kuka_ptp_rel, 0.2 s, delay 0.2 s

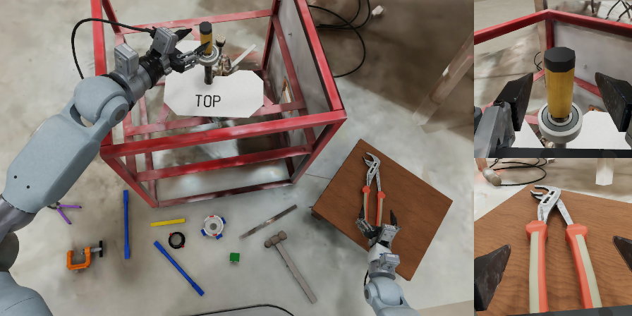R joints -113 47 37 89 48 27 13, 299 -586 204, 87 -35 -33, -34 -93 9, 94. L joints -11 -53 37 -85 -73 26 3, 715 -41 640, 66 -71 -25, -73 -68 0, 58. Camera 170 -26 1297, 32 -9 -94, -14 -99 5

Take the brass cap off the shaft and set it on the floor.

R: GRIP(94.0)
L: PTP_REL {A1 -0.37, A2 -1.85, A3 0.69, A4 2.22, A5 0.30, A6 -0.63, A7 0.28}
L: GRIP(56.6)
